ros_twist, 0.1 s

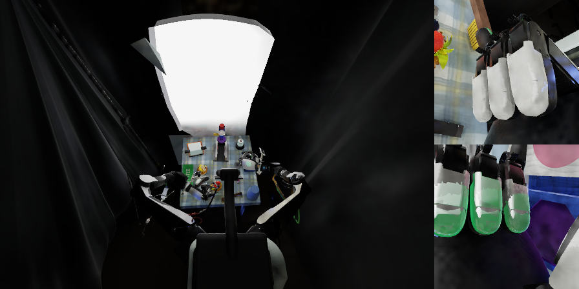R 539 -184 24, 62 2 -79, 2 -100 0, 61, tips 47 121 71, 59 39 84, 27 85 -5, 45 78 -12, 57 80 -32. L 296 63 86, 38 -65 -66, -86 -51 0, 90, tips 31 -132 75, 37 -17 85, 18 -76 6, 34 -76 -8, 49 -75 -21. Camera -171 38 1256, 55 -1 -84, -1 -100 0

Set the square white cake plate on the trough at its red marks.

right_twist: {linear: {x: -0.002, y: 0.006, z: 0.059}, angular: {x: 0.00, y: 0.00, z: 0.00}}
right_gripper: {position: 0.047}
right_thumb: {thumb_x: 0.000, thumb_y: 0.000, thumb_z: 0.000}
right_index: {index_x: 0.000, index_y: 0.000, index_z: 0.000}
right_middle: {middle_x: 0.000, middle_y: 0.000, middle_z: 0.000}
right_ring: {ring_x: 0.000, ring_y: 0.000, ring_z: 0.000}
right_little: {little_x: 0.000, little_y: 0.000, little_z: 0.000}
left_twist: {linear: {x: 0.000, y: 0.000, z: 0.000}, angular: {x: 0.00, y: 0.00, z: 0.00}}
left_gripper: {position: 0.095}
left_thumb: {thumb_x: 0.000, thumb_y: 0.000, thumb_z: 0.000}
left_index: {index_x: 0.000, index_y: 0.000, index_z: 0.000}
left_middle: {middle_x: 0.000, middle_y: 0.000, middle_z: 0.000}
left_ring: {ring_x: 0.000, ring_y: 0.000, ring_z: 0.000}
left_little: {little_x: 0.000, little_y: 0.000, little_z: 0.000}
